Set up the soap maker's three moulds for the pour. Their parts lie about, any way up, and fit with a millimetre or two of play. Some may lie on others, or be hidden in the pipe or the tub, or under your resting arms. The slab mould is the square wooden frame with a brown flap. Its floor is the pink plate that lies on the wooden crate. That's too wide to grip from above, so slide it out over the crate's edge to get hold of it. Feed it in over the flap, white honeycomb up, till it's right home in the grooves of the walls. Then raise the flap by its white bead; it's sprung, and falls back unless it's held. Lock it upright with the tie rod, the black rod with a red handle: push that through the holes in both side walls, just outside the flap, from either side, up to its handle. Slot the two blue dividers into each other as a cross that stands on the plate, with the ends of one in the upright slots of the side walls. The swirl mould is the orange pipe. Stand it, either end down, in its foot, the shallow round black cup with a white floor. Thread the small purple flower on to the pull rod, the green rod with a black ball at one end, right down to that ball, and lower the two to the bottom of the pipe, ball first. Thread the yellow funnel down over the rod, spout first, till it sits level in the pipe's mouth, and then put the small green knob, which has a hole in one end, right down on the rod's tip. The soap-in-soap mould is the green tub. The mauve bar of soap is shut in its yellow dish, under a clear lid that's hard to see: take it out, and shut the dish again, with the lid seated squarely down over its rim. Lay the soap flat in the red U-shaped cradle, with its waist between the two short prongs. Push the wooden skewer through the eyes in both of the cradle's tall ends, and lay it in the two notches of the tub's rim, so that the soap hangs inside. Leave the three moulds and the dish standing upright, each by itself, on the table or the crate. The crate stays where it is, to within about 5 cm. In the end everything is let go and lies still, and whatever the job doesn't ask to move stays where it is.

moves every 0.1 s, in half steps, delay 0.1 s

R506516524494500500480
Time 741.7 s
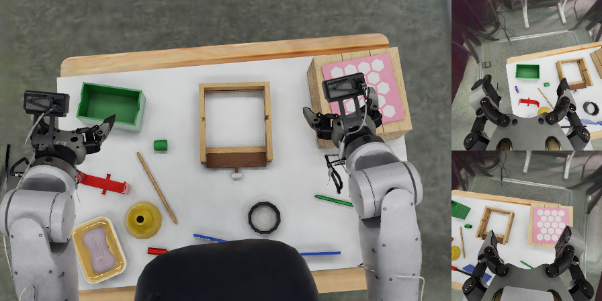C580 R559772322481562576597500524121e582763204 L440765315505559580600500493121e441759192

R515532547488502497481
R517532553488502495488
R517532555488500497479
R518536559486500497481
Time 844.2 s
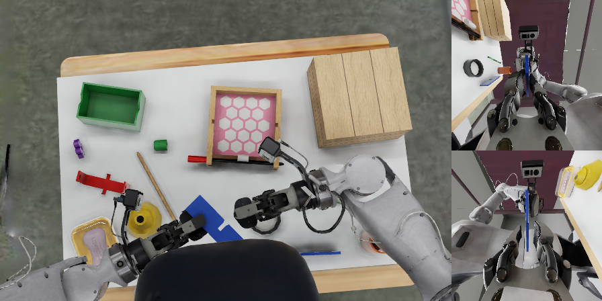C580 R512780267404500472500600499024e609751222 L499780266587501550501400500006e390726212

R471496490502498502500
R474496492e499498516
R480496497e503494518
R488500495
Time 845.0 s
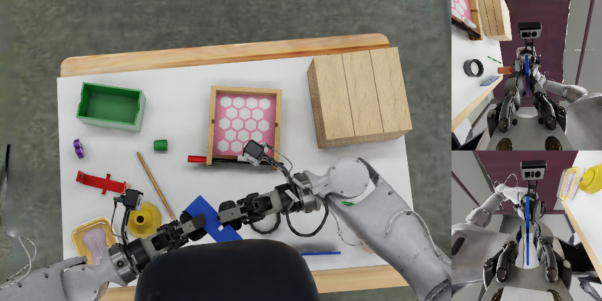C580 R504779265404500472500600500024e607751224 L499780266587501550501400500006e390726212

R490500495e501496510
R494500496500498500476e503496510
R500500500502498498476
R502500500500498500488
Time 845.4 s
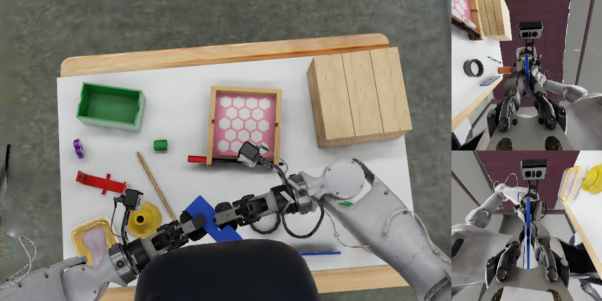C580 R502779264404500471500600500009e607751225 L499780266587501550501400500006e390726212

R502500500500500500494
R500500500500500500494
R500502500500500500494
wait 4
L500502500500500500520
L500502500500500500520
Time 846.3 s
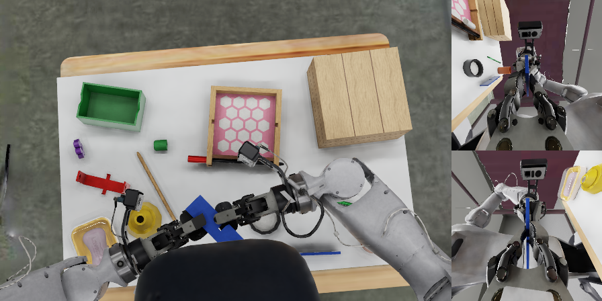C580 R502779264404500471500600500006e607751225 L499780266587501550501400500008e390726212

L485500491500500500515
L473498482
L471500480
L479498483
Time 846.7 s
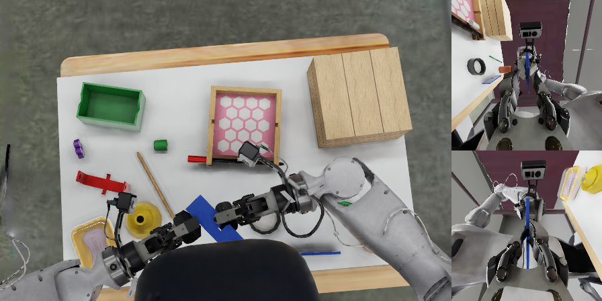C580 R502779264404500471500600500006e607751225 L495780264587501550501400500025e388724210

L483498485
L487498489
L491498489
L491498491
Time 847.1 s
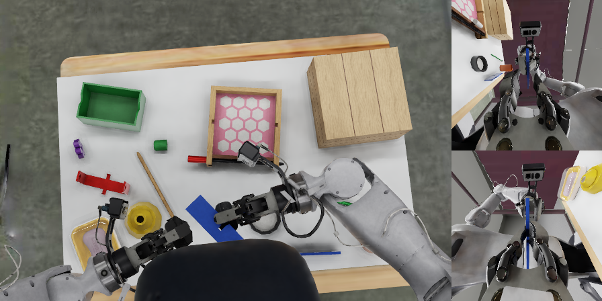C580 R502779264404500471500600500006e607751225 L491780262587501550501400500025e387722208

L491498491e497498482
L489498491e495498482
L490498495
L498496500
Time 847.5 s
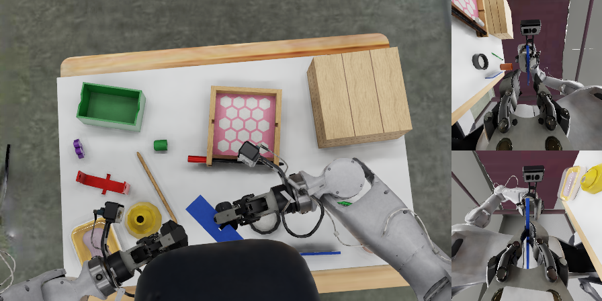C580 R502779264404500471500600500006e607751225 L489781260587501550501400500025e386721206

L502494500
L502496500
L502496502
L502496502
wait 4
R503506508514494493494
R507514518529488488494
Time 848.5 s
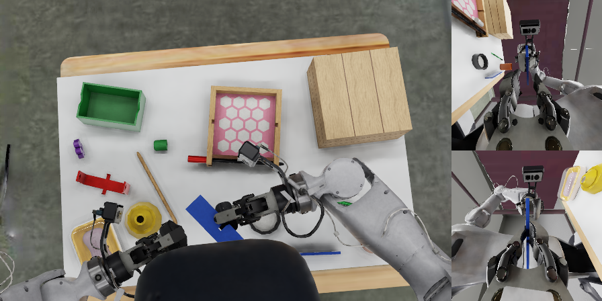C580 R503780264405501470501600502006e607751226 L489780260587501550501400500025e386721206

R506512528533486486494
R504514530533486484494
R502512528533486486494
R502512528533486486494
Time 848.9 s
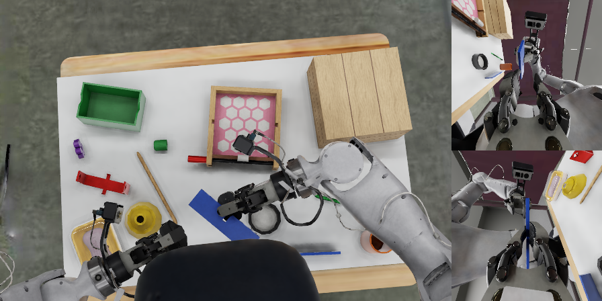C580 R504783269409519463510596525006e607749232 L489780260587501550501400500025e386721206

R504514528533486486494e499478544
R504514530533486486494e499476544
R506518536533486484494
R505516542533486484494
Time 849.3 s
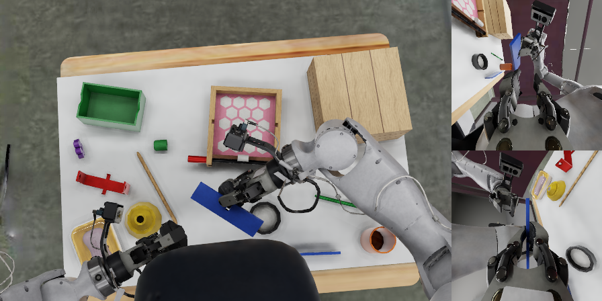C580 R505787274416538461516586549006e606746240 L489780260587501550501400500025e386721206

R503518544533486486494
R503522546533488486494
R505526546533488486494
R505526550533488488494e488480535
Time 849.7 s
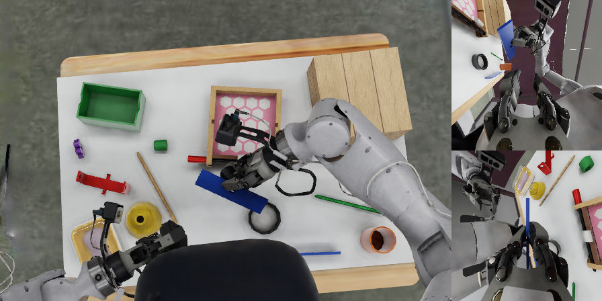C580 R507792283425556464519569569006e603743246 L489780260587501550501400500025e386721206

R505528554533488486494e486480535
R508530557533488484494
R504528558533488488494
R506532561533488488494
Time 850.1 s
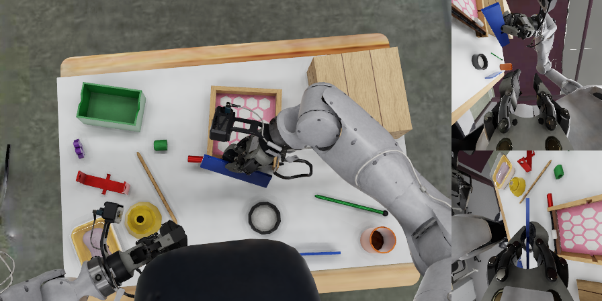C580 R509799294435571474518548586006e600741252 L489780260587501550501400500025e386721206

R506534563533488486494
R506534563533488488494
R500518538518492493494
R502518534516494493494
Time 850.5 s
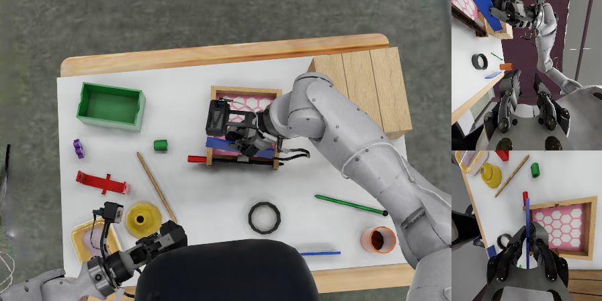C580 R511806305443581486514526596006e596740255 L489780260587501550501400500025e386721206

R505522544523492491494
R505522542520494493494
R501510522510496497494
R501510518506496496494
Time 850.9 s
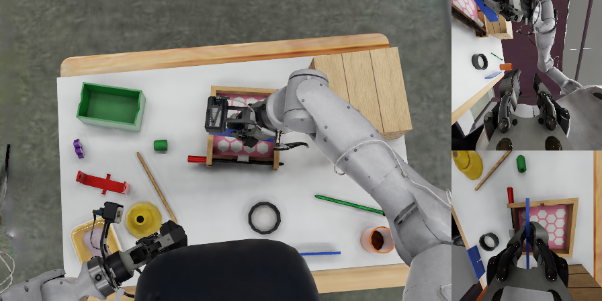C580 R512810313448585494510513599006e593739257 L489780260587501550501400500025e386721206

R502512524510496495494
R500512524510496497494
R499508518508496499494e499486514
R501506516506498496494e501484514
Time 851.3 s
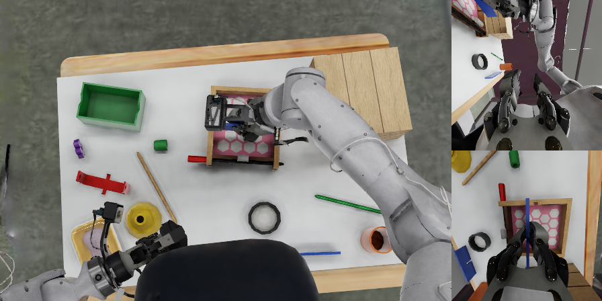C580 R512812316450587498507506600006e591739258 L489780260587501550501400500025e386721206

R505506516506498496494
R503506516506500498494
R501506512506498498494
R501504514506498496494
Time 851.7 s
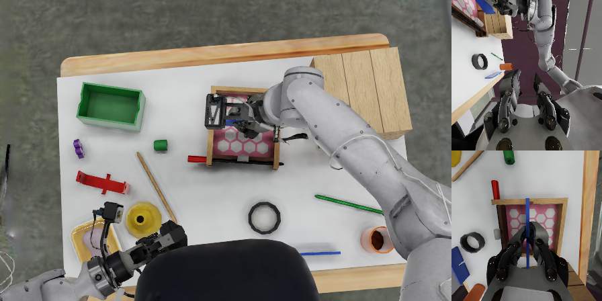C580 R513814319452588501506502600006e591737260 L489780260587501550501400500025e386721206

R499502510
R498500504e503488510
Re505488508
R504498504
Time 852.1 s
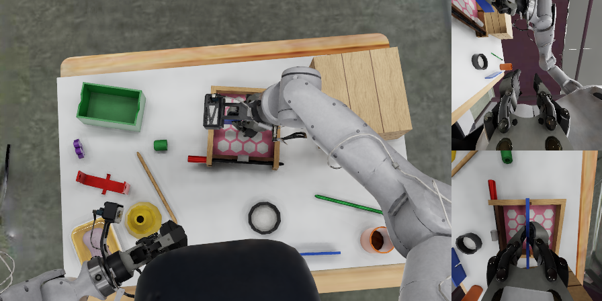C580 R513815320453588502505500600006e590736261 L489780260587501550501400500025e386721206

R502496504
R500498504
hold
hold
hold
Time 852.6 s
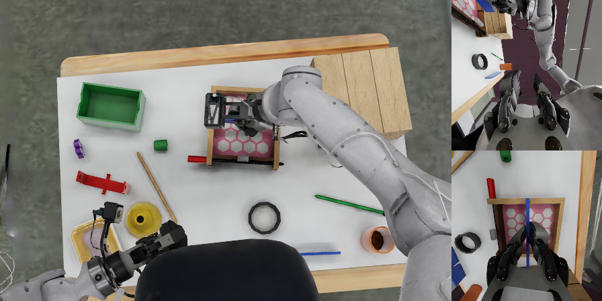C580 R513814321453588503506500600006e590736261 L489780260587501550501400500025e386721206

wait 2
R500506500
R502510500
R502510498
R500512496
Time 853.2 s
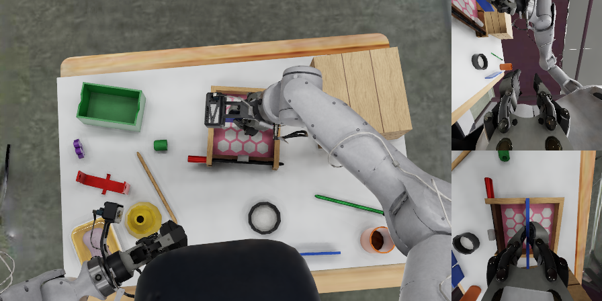C580 R513815321453588503506499600006e590736262 L489780260587501550501400500025e386721206

R498514494
R501516492
R500518494e500494506
R500500500500500500494
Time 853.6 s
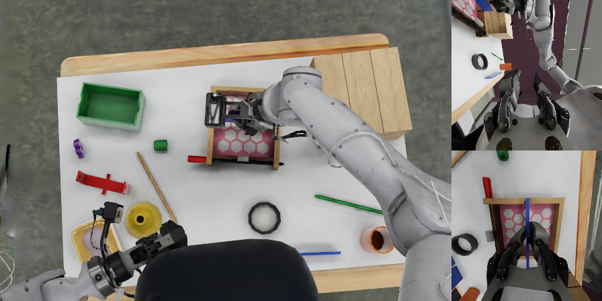C580 R513816322452588504506499600006e590736262 L489780260587501550501400500025e386721206

R500500500500500500494
hold
hold
hold
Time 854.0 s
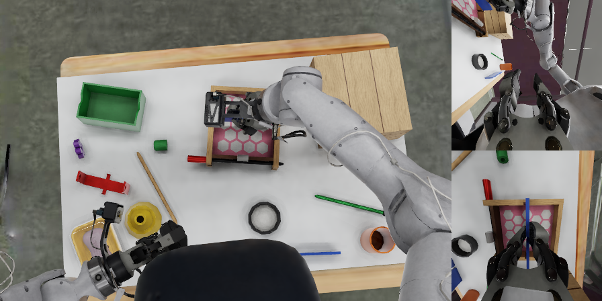C580 R512816322452587504506499600006e590735263 L489780260587501550501400500025e386721206

hold
R502496498
R504490498
R506492496498500498494
R506494496
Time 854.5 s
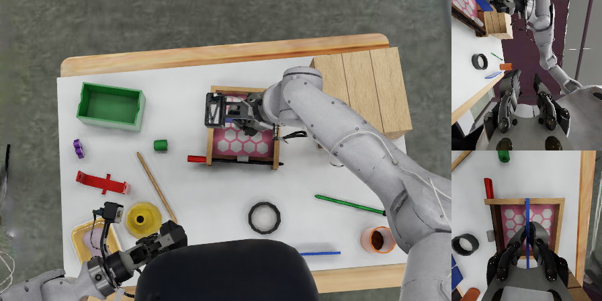C580 R513816321452588503506500600006e590735262 L489780260587501550501400500025e386721206

R500500496
R498506498
R498506498e498492506
R498502496e500492506
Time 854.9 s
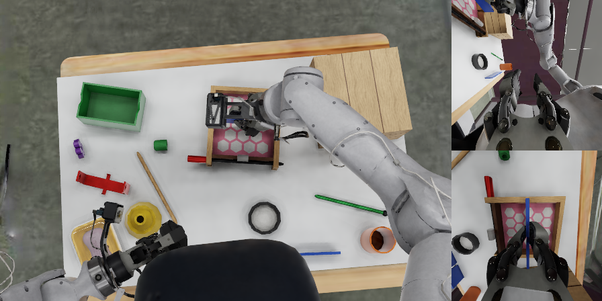C580 R513816320452588503506500600006e591734263 L489780260587501550501400500025e386721206

hold
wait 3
R500500502
R500502502
R500506500
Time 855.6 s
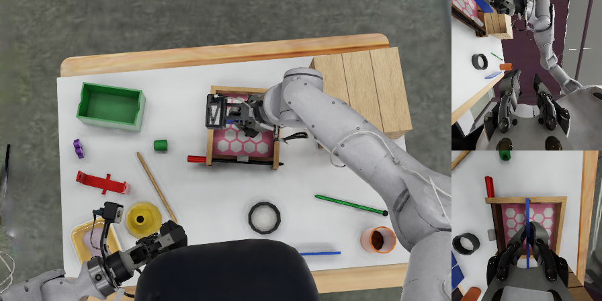C580 R513816320453588503506500600006e591734263 L489780260587501550501400500025e386721206

R498508500
R498508498
R498508496
R498512496
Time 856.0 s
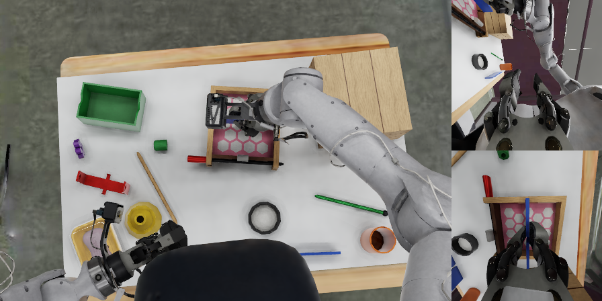C580 R513817321453588503506500600006e590734263 L489780260587501550501400500025e386721206

R498516498e492494507
R498514498e494492508
R500510500
R500512500
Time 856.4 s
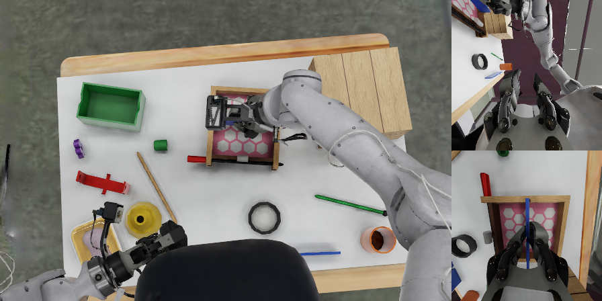C580 R513819321453588503506500600006e590733264 L489780260587501550501400500025e386721206

R500510500
R500512498
R498516498
R500512496
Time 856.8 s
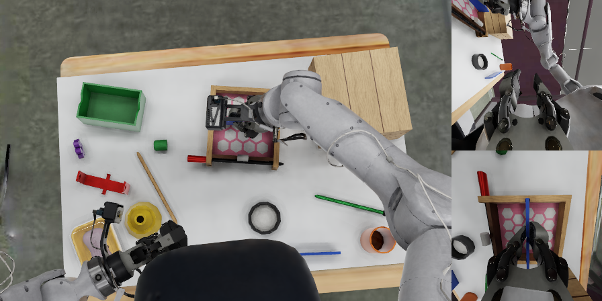C580 R513821321453588503506499600006e589733264 L489780260587501550501400500025e386721206

R498510496
R498510496
R498508496
R498506496e496494506
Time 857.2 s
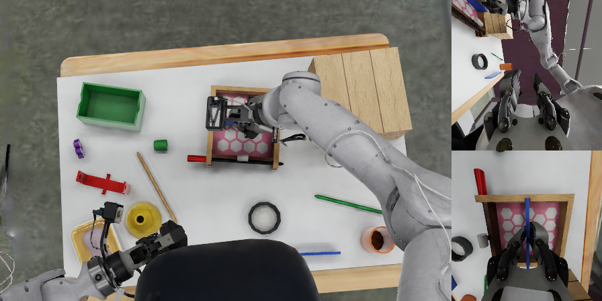C580 R513823321453588503506499600006e588734264 L489780260587501550501400500025e386721206

R498504496
hold
hold
hold
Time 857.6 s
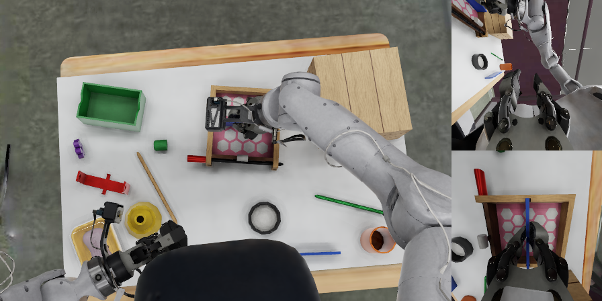C580 R513823321453588503506500600006e588733265 L489780260587501550501400500025e386721206

R502502498498498500514
R502502498498498500514
R504458494500500498511
R507412488
R516422471502498500500
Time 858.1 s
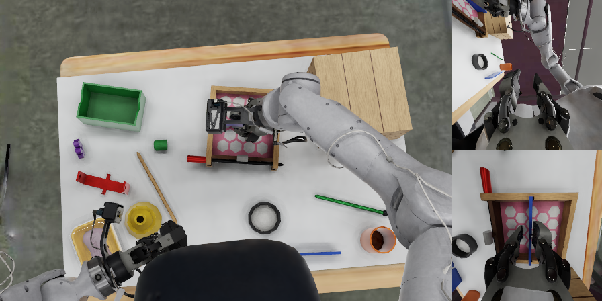C580 R514819318454589502506501600019e591732264 L489780260587501550501400500025e386721206

R527460454502496496500
R532482436498496494500
R521490453
R521490453500498498500
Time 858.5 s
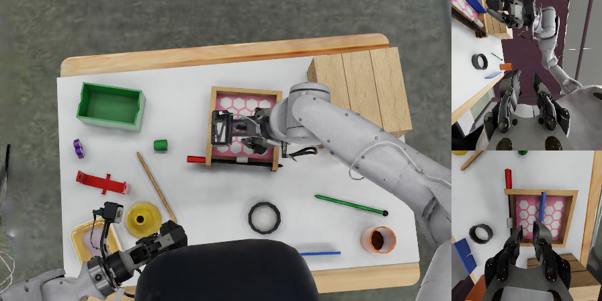C580 R518810310456590502504500600019e603728261 L489780260587501550501400500025e386721206

R526488442500498496500
R530486430498496494500
R521492457
R521496457498498498500
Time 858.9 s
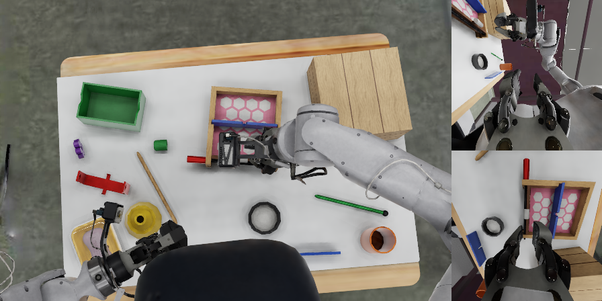C580 R523807298459591501502500600019e611727256 L489780260587501550501400500025e386721206

R528496444498498496500
R532496430498496494500e536502462
R519498457e522506473
R517502457498500498500
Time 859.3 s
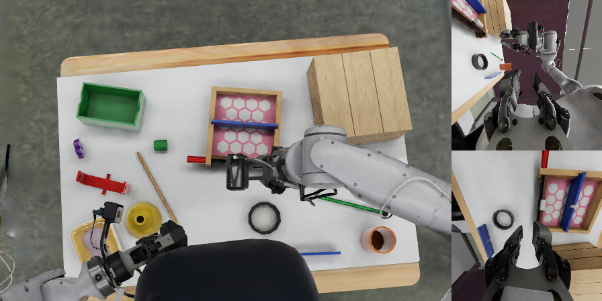C580 R527806289462592500501500600019e617726251 L489780260587501550501400500025e386721206

R525506445500498494500
R530510430498496494500
R519506453
R519512455498498496500
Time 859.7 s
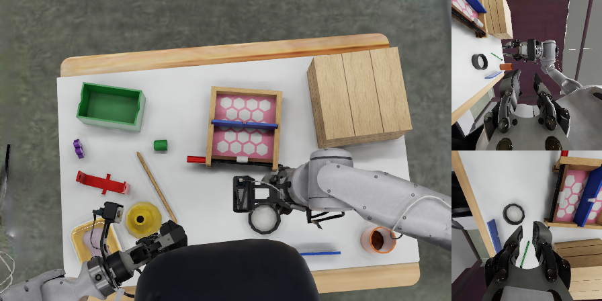C580 R531807278464593500500500600019e621725246 L489780260587501550501400500025e386721206

R525518445500498494500
R531524428496496494500
R519516455
R517518457498500496500
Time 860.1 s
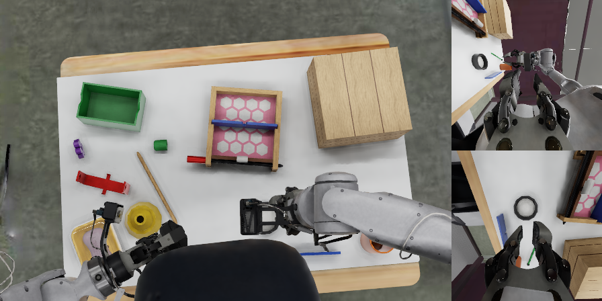C580 R536810268468595500498500600019e625724242 L489780260587501550501400500025e386721206

R521522447500498496500
R526526434496496496500
R519518455
R514516465e507506478
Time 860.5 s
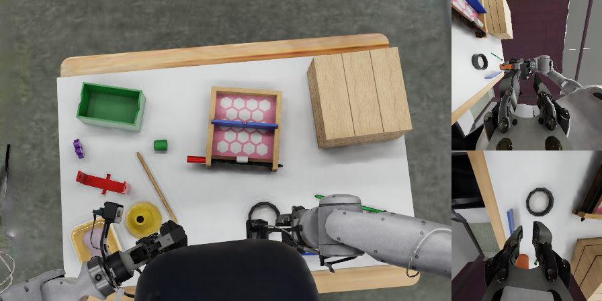C580 R540814259471596499497500600019e627724238 L489780260587501550501400500025e386721206

R512516467498498498500e507506478
R512514467
R510510475498500498500
R509510477
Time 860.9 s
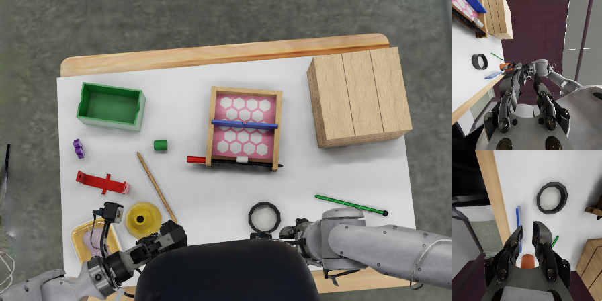C580 R542817253472596499497500600019e629725234 L489780260587501550501400500025e386721206

R507508480498498498500
R507506484
R507506486
R507506484
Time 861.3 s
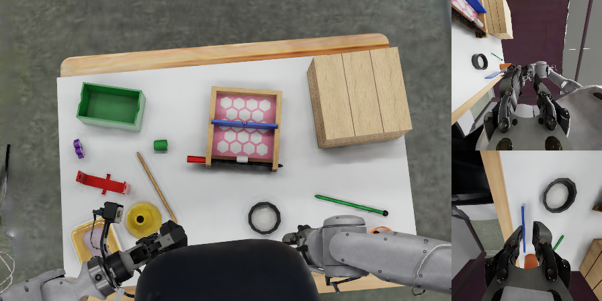C580 R543818250473596498496501600019e629724233 L489780260587501550501400500025e386721206

R505506484
R503506488
R502504494
hold
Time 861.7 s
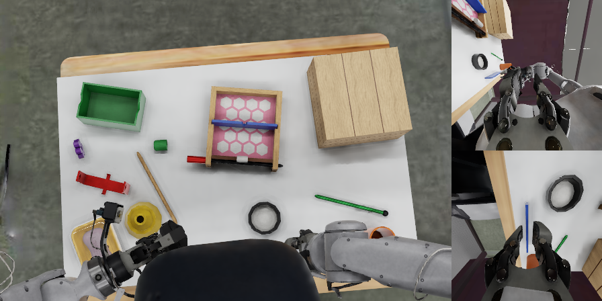C580 R544819248473596498496501600019e630724233 L489780260587501550501400500025e386721206

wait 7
R496514498500500498500
R494526498
R492528498
R494522500
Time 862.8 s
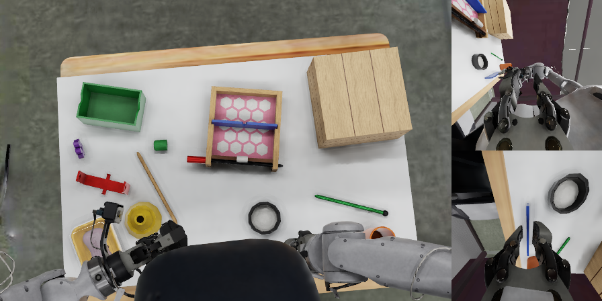C580 R544822248474597498496501600019e628726233 L489780260587501550501400500025e386721206

R494516500
R496510500
R496510500
R496512502
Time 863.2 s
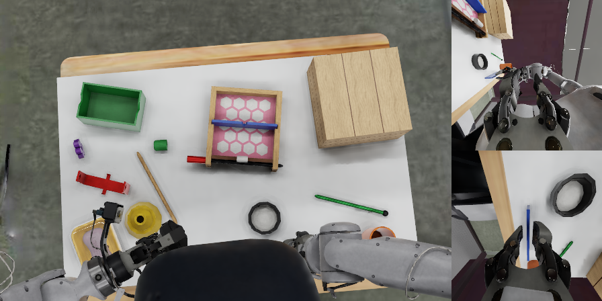C580 R543825248474597498496501600019e627728233 L489780260587501550501400500025e386721206

R496512500
R496512500
R496510500
R496504502500500500480
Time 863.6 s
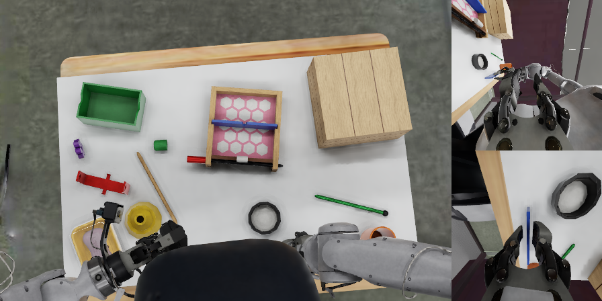C580 R543828247474597498496501600019e626729234 L489780260587501550501400500025e386721206

R498500502500500500480
R498500502502500500492
R500500502502500500494
R498500500500500500494
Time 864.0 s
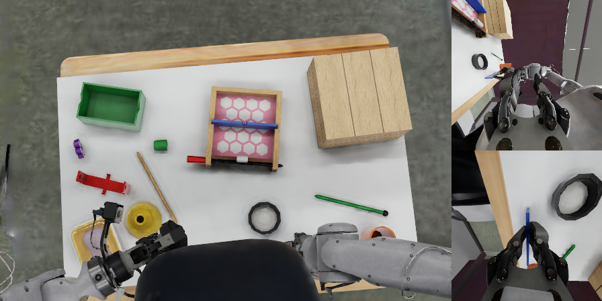C580 R543828248474597498496501600006e626729234 L489780260587501550501400500025e386721206

R498500500500500500494
R500500502
R500500502
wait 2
R502468502
R502438502
R490426531502514502494
R483430555502528500494
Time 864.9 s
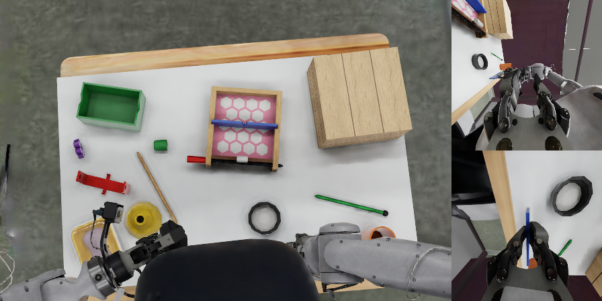C580 R543821248474597497498502600006e627727234 L489780260587501550501400500025e386721206

R480444571504532500494
R476458571504534502494
R483476547502522502494
R485476545502520500494
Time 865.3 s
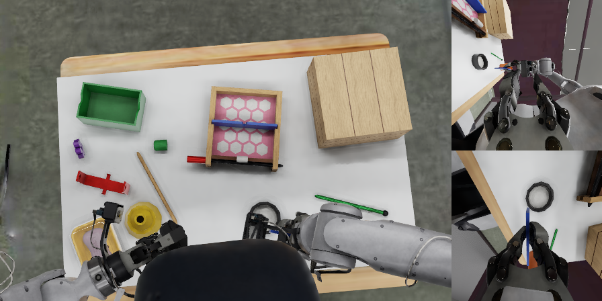C580 R539811259474597504521501598006e627726236 L489780260587501550501400500025e386721206

R484472557502530498494
R483476549502522502494
R483478547502522502494e483518509
R482474559502532500494e477522515
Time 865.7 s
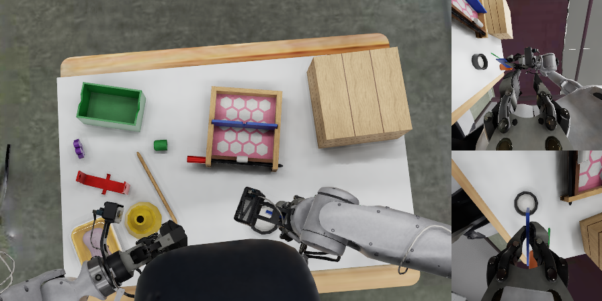C580 R537807268476597509537501593006e624728239 L489780260587501550501400500025e386721206

R481480541500522502494
R483482543500520502494
R484480561502532500494
R483482549504522500494
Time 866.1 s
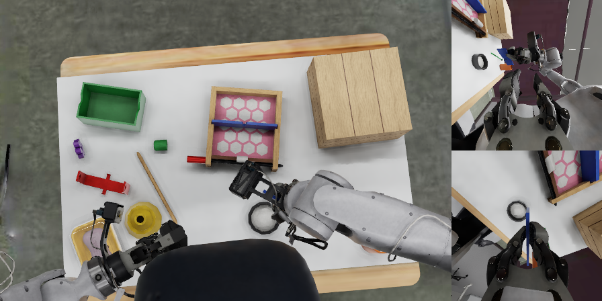C580 R534803278478597513555501583006e620731242 L489780260587501550501400500025e386721206

R481486545502522500494
R482488559500532500494
R475486573502536502494
R476490571502538502494
